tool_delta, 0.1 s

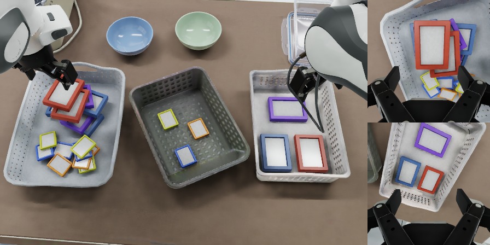R 283 656 432, 3 100 -2, 94 -2 35, 88. L -322 714 503, -6 100 7, 96 7 -28, 87. Camera 858, -1 88 48, 100 1 0

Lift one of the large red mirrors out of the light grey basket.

R491486512502502496500 L489504508504503500501
